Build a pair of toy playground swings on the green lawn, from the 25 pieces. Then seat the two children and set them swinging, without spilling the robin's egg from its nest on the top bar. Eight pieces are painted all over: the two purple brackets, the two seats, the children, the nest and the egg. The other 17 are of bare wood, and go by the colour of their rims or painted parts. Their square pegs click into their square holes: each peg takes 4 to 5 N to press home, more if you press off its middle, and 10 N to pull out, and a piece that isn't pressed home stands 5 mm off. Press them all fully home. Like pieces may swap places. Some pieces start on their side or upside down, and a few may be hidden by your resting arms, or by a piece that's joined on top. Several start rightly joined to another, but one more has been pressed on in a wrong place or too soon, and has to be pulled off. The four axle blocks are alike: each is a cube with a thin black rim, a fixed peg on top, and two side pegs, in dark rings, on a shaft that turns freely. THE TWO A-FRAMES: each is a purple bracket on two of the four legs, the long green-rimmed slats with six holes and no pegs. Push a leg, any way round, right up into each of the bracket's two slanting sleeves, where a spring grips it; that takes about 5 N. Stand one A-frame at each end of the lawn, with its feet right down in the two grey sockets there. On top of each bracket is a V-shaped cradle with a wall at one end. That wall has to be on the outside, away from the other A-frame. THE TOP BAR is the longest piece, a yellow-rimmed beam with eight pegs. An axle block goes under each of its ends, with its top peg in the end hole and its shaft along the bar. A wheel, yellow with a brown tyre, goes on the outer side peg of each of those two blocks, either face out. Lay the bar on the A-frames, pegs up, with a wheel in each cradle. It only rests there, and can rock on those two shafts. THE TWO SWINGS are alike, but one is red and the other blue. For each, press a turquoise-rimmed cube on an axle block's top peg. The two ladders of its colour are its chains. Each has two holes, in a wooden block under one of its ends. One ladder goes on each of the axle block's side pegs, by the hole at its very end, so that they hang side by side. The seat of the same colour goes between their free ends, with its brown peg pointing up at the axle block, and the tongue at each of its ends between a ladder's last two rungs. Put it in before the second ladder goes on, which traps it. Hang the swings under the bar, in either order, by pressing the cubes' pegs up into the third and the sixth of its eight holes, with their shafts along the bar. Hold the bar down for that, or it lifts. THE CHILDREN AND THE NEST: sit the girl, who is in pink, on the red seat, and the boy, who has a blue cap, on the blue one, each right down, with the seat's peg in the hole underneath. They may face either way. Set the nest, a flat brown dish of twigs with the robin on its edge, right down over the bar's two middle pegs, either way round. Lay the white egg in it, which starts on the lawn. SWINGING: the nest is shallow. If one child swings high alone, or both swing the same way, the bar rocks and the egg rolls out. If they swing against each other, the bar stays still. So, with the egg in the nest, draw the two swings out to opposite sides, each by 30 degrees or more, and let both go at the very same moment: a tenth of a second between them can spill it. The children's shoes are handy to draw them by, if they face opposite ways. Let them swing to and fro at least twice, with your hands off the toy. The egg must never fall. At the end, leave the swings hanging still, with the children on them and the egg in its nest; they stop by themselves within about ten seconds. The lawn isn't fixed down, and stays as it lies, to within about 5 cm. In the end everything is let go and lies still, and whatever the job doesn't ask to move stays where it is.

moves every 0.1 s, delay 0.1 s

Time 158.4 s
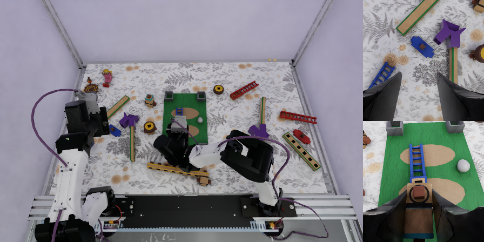C560 R495721370508524597600499492031 L417696359491565576599501510052

R497498499
R497497499
R497497500
R497497500
R497497500
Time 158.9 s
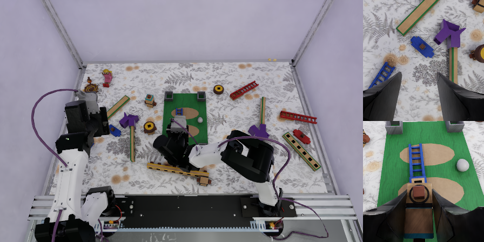C560 R495721370508525596600498492031 L417696359491565576599501510052

R496497500
R496497500
R496497500
R496498500
R496497500
R496498500
R496497500
R497498500
R496498500
R497497500
R496497500
R497498500
R497498500
R496498500
R497498500
R497498500
R497498500
R496498500
R497497500
R497497500
R497498500
R497498500
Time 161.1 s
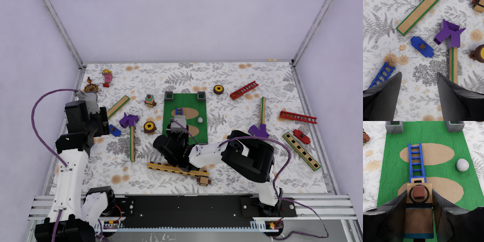C560 R495721370508526596600497493031 L417696359491565576599501510052

R497498500
R497497500
R497497501
R497498500
R497498500
R497498501
R497497501
R497498500
R497498500
R497498501
R497498501
R497498500
R497498500
R497498501
R497498501
R497498500
R497498500
R497498501
R497498501
R497498500
R497498500
R499498501
R500499502500498502490
R500499502
R501499502
R502499503
R502499503
R502498503
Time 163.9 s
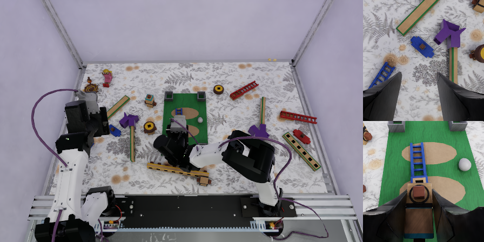C560 R494721369506526596600498495031 L417696359491565576599501510052

R502498503
R502499503
R502499503
R502498503
R502498503
R502498503
R503499503
R502499503
R502499503
R502498503
R503498503
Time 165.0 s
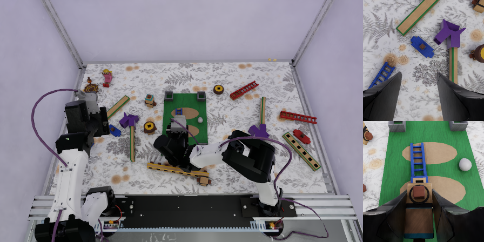C560 R494721369505527596600498495031 L417696359491565576599501510052

R503499503
R503499503
R503498503
R503498503
R503499503
R503499503
R503498503
R503499503
R503499503
R502498503
R503498503
R503499503
R503499503
R503498503
R502498503
R503499503
R503498503
R503498503
R503498503
R503499503
R503499503
R502499503
R501498502
R501498502
R501498502
R502498503
R502499503
R501499502
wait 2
R501498501
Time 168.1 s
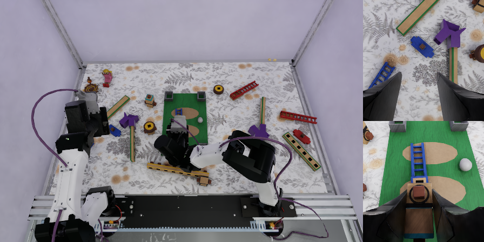C560 R494721369505526596600498496031 L417696359491565576599501510052

R501499501
R501499501
hold
R500498501
R500498501
hold
R500498501
R500498501
hold
R499501499
R498503498
R498503498
R499504498
R500505499
R500505500
R500505500
R500505500
R500505499
R500505500
R500505500
R500505500
R500505500
R500505500
R500505500
R500505500
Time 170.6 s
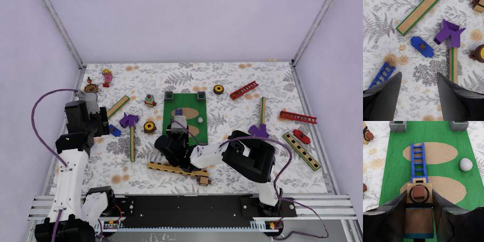C560 R494722369505526596600498496031 L417696359491565576599501510052

hold
hold
hold
R502509498499500498490
R503518496497498496490
R505523495495498494490
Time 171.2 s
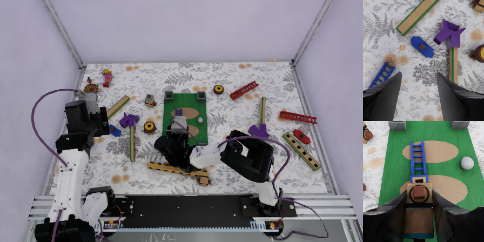C560 R494723369505526597600499495031 L417696359491565576599501510052

R507528493494497492490
R508531492492496490490
R510532490491495488490
R510532490491495488490
R510532491491495488490
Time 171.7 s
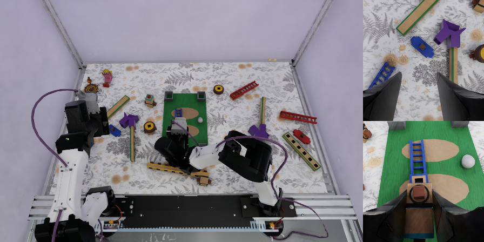C560 R494724369505525597600500495031 L417696359491565576599501510052

R510532491491496488490
R510532491491496488490
R510532491491496488490
R510532491491496488490
R510532491491496488490
R510532491491496488490
R510532491491496488490
R510532491491496488490
R507522494494497491490
R504512496496498494490
R502505498498499497490
R499497500500499500490
R500499500
R500501499499499498490
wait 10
R502508498498499496490
R503515496498498494490
R505522494496498492490
R507528492494497490490
R510533491493496488490
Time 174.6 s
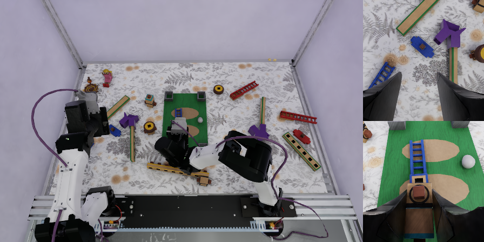C560 R494724369505525597600500495031 L417696359491565576599501510052

R512539489491496486490
R512538489492496486490
R512537489492496487490
R512537490492496487490
R512537490492497488490
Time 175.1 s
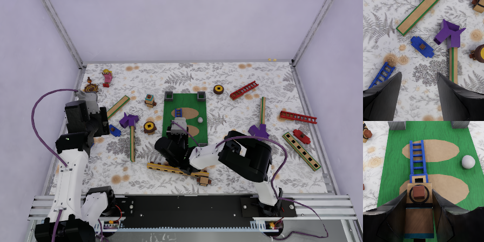C560 R494724369505525597600499495031 L417696359491565576599501510052

R512537490492497488490
R512537490492497488490
R512537490492497488490
R512537490492497488490
R512537490492497488490
R512537490492497488490
R508525493495498492490
R504514496498499496490
R501505499500501499490
R500496501502502502490
R499499500502501501490
R500501499501501500490
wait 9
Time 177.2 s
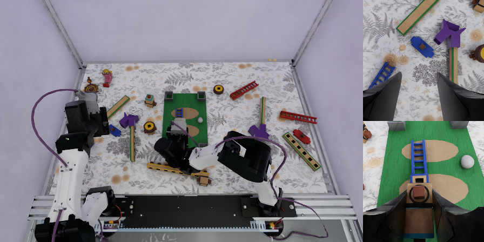C560 R494724369506524597600499494032 L417696359491565576599501510052

hold
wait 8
R501500502500500500522 L499501500498497499500
R502498503500500500523 L499502501495494497500
R502498503500500500522 L498507504490490494500
R502494503 L497508506487486492500
